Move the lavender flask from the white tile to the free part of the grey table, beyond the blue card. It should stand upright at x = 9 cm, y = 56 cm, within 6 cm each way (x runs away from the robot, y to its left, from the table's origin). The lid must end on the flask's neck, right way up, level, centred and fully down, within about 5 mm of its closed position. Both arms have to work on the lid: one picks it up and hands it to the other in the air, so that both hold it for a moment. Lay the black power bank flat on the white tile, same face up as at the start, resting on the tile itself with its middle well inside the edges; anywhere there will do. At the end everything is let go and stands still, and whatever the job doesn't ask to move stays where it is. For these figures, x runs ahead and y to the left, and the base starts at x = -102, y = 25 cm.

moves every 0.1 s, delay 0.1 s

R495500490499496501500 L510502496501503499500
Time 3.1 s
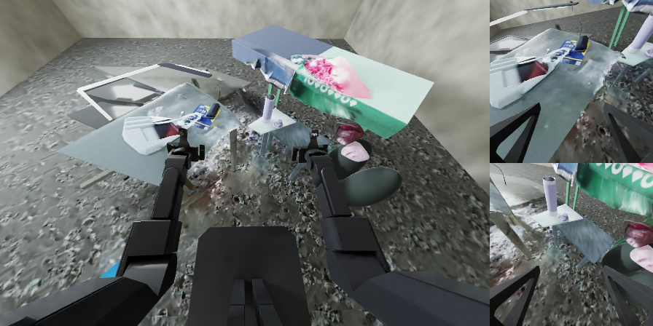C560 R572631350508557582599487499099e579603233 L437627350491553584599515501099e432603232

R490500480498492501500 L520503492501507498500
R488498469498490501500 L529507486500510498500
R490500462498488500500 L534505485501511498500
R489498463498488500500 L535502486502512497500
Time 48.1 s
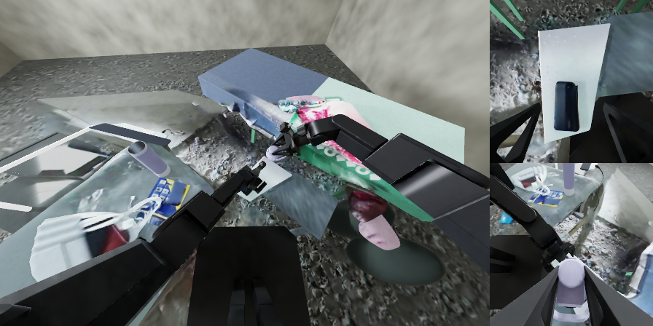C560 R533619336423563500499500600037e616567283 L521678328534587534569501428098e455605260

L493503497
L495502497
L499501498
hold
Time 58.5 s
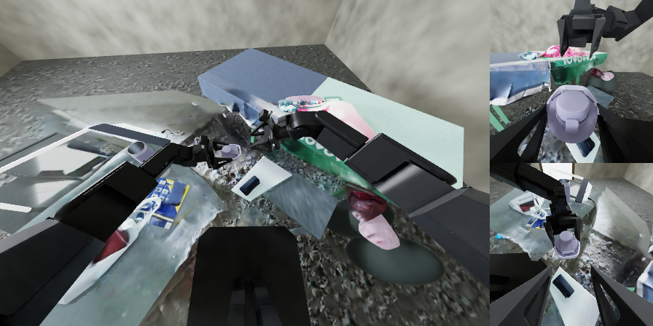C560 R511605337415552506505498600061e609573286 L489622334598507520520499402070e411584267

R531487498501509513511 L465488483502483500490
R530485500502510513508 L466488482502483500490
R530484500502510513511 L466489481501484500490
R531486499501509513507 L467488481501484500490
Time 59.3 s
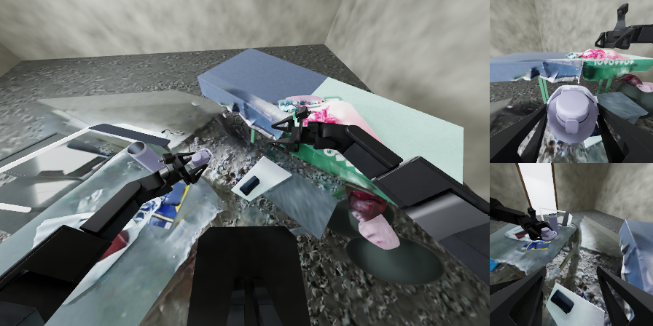C560 R527596337406524524524499597079e621575269 L462617323574506567567499426070e396585227

R503501500 L468488482501484500490
R503501500 L468488483501484500490e500494457
R503502499 L469488483500484500490e503494458
R503502499 L469487485501482500490
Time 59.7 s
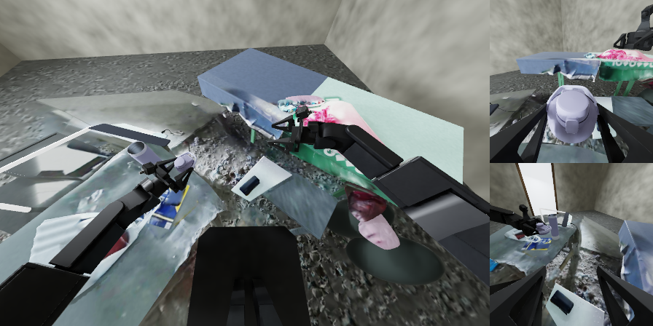C560 R527595337406524524524499597079e621575269 L447614317554508584584501445070e396582210

R503501500 L474488484501483499490
R502500501 L475489483501483498490
L487492490501490498490
L489492491501492498490
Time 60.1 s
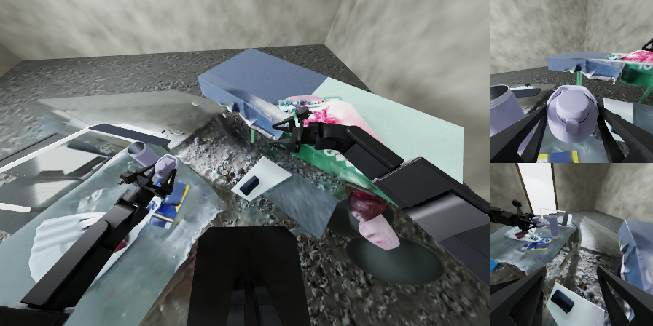C560 R528596336406524524524500597079e622575269 L434611311532508594595501468070e398580197

L485491493501490499490
L483493490501489499490
L493497492500494499490
L495496494501495499490
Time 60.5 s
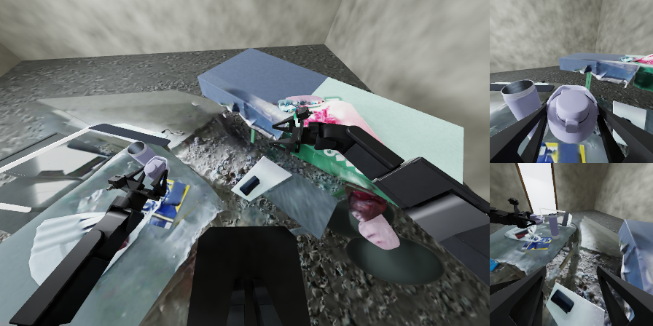C560 R528596336406524524524500597079e622575269 L428609309520507598598501480070e401579191

L493494495501495499490
L493496494500495499490
L495496495500496499490
L496496496501496499490
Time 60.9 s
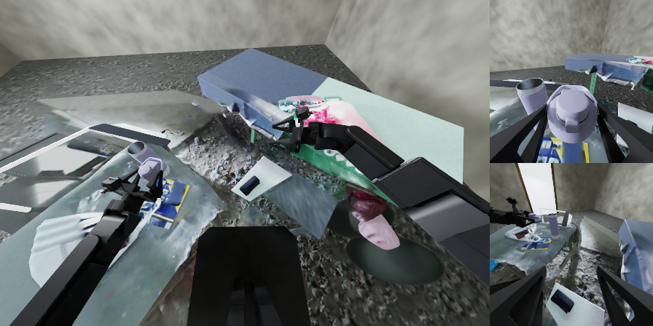C560 R528596336406524524524500597079e622575269 L424608307513507599599501487070e403579188

L496496496501496499490
L496498496500496499490
L496497496500496499490
L499497497
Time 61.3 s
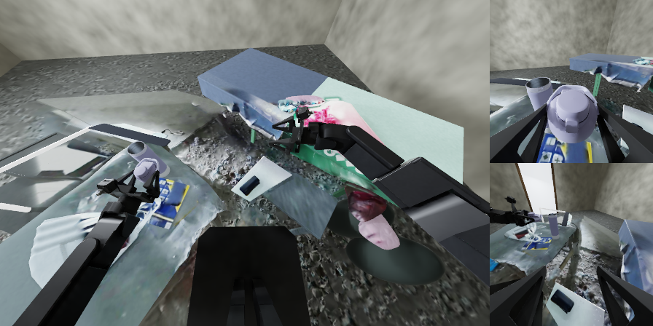C560 R528596336406524524524500597079e622575269 L421608306507507600600501493070e404580186

L502498498
L502498499
L502499499
L502499499
L502499499
L502499499
hold
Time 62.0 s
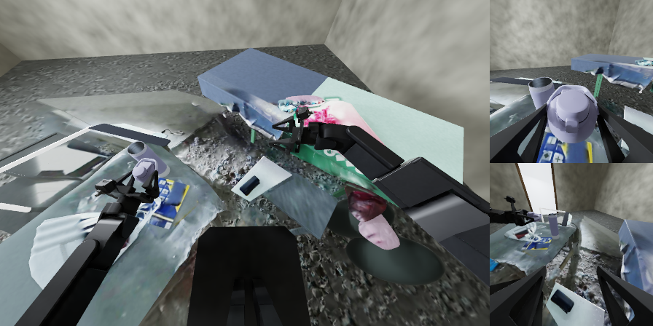C560 R528596336406524524524500597079e622575269 L421607305506507600600501494070e405580185

hold
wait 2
L491498503504500500490
L483496505508500500490
L468499509510500500490
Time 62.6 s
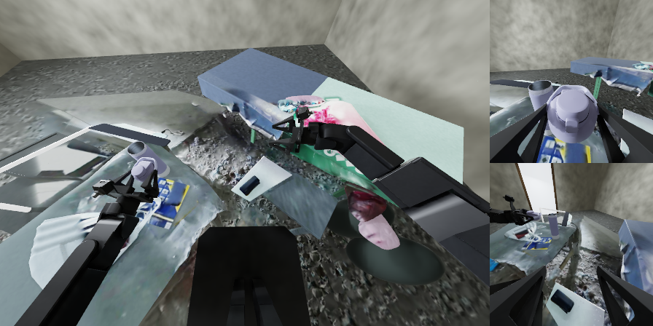C560 R528596336406524524524500597079e622575269 L421605305507501600600499493070e405580185

L459501512512499500490
L460501513509498503490
L461501515510498502490
L462498516513500501490
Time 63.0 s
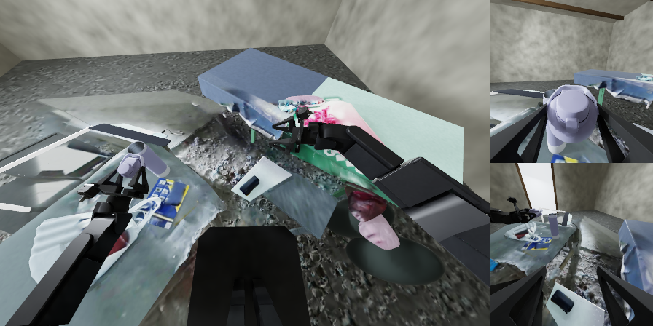C560 R528596336406524524524500597079e622575269 L410603308506483598600498494070e403581189

L466501515508499502490
L473503519508498502490
L482501524514499501490
L488504532514499500490
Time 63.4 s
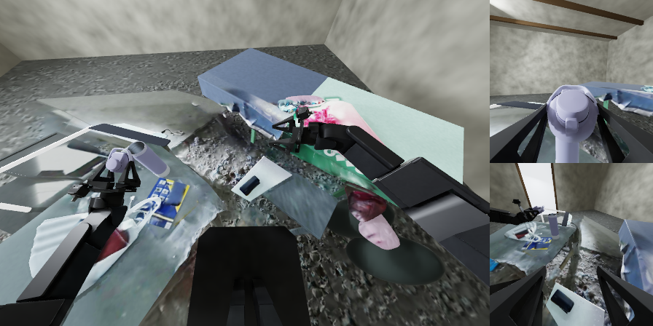C560 R528596336406524524524500597079e622575269 L401601313506465594600500494070e401583198

L494508532511499499490
L500514525504500499490
L500515522
L499510518
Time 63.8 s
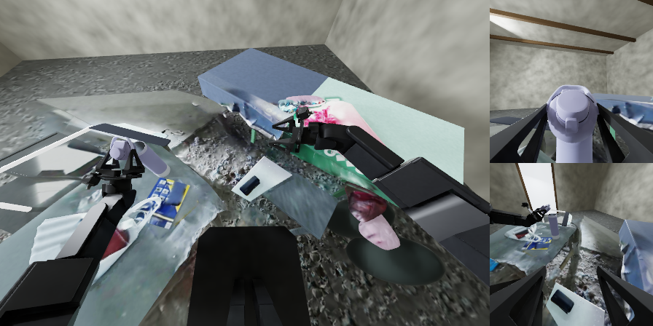C560 R528596336406524524524500597079e622575269 L399601324505452587600500494070e402589212

L500508517
L501507514
L501507512497500501490
L501509510489500502490
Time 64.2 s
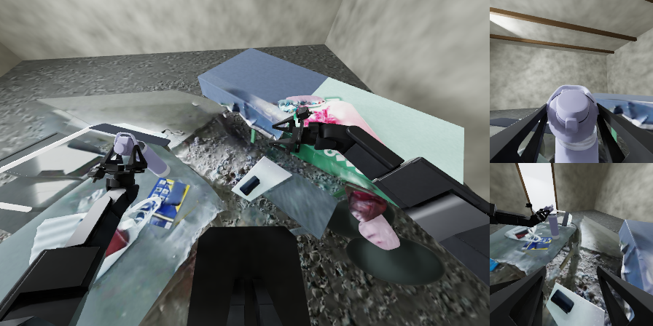C560 R528596336406524524524500597079e622575269 L399602329505452588600500494070e403590216

L501509508483500502490
L502503505482501502490
L500504501481501503490
L498501503482502505490
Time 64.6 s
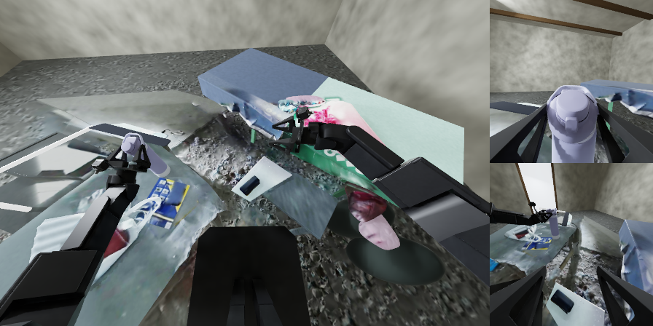C560 R528596336406524524524500597079e622575269 L400607332504475597600497495070e402589214

L499500503483502504490
L498500502484501504490e491491495
L498500501486501504490e493492496
L498499500493500502490
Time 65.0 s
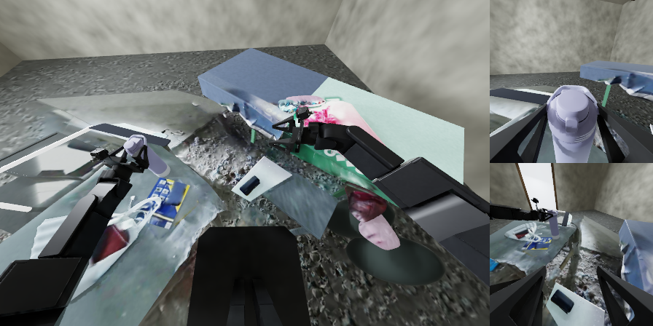C560 R528596336406524524524500597079e622575269 L400609333505501600600499495070e399585212

L499499498497501502490
L498503498498501502490
L497504499
L496504500
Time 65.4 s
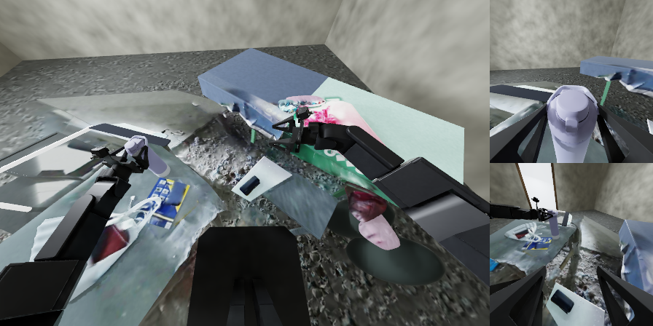C560 R528596336406524524524500597079e622575269 L401610333505505600600498495070e398585211

L496504500
L496503500
L496503500
L496503500
L496503500
L496503500
L496503500
L498503500
L498502500
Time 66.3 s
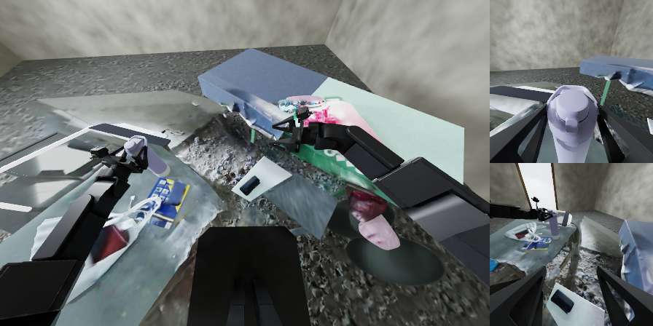C560 R528596336406524524524500597079e622575269 L400610333506505600600500494070e398584211

L499502500
L499502500
L499502500
L499502500
L499502500
L499502500
L499502500
L499502500
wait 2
L500501500500500500530
L500501499500500500530
L500501499500500500527
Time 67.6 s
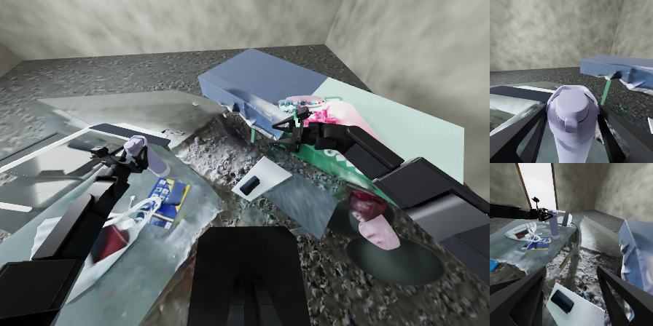C560 R528596336406524524524500597079e622575269 L400611333506506600600500494082e398584211

L504494501502501500507
L504493501
L504495501
L503496501
L502496496
L501496490
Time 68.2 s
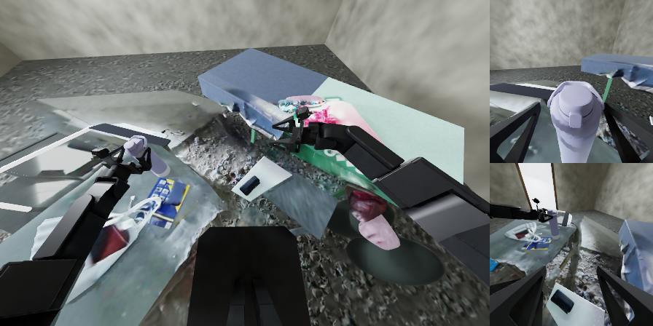C560 R528596336406524524524500597079e622575269 L399611333505507600600500495098e397584210

L499497481
L496496477
L496494474
L496493473
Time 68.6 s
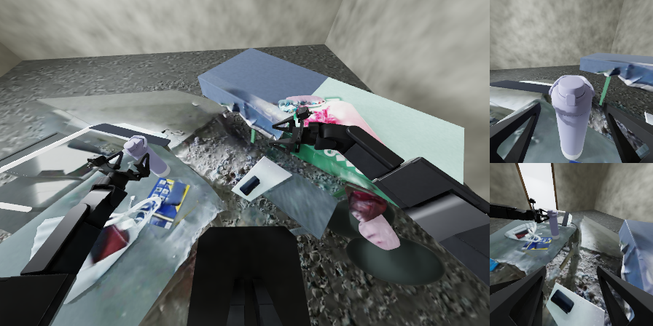C560 R528596336406524524524500597079e622575269 L400612325506507600600500494098e397582204

L496492471
L496492473
L497493477
L498494488
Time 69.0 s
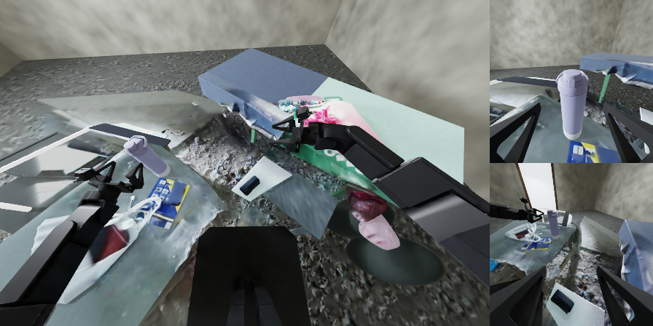C560 R528596336406524524524500597079e622575269 L399611314506507600600500494098e397578195

L498494491
L498493490
L497495488
L498496490
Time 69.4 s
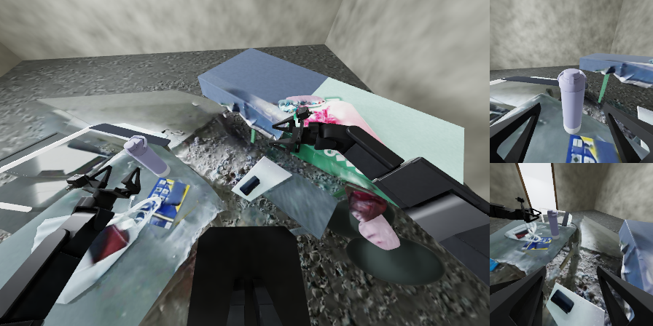C560 R528596336406524524524500597079e622575269 L399610309506507600600501494098e397575190

L498495493
L498495493
L498496493
L498496493
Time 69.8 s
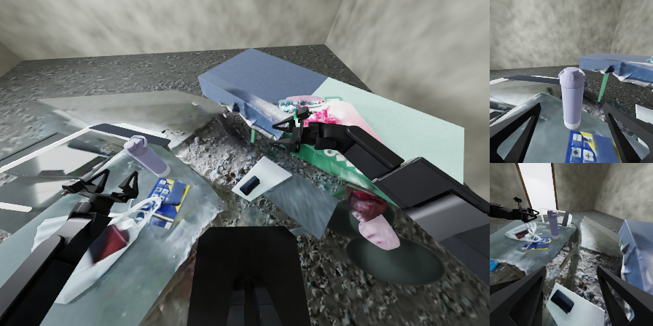C560 R528596336406524524524500597079e622575269 L398610306506507600600501494098e397574188

L499496495
L499496498
L499496500
L499496500
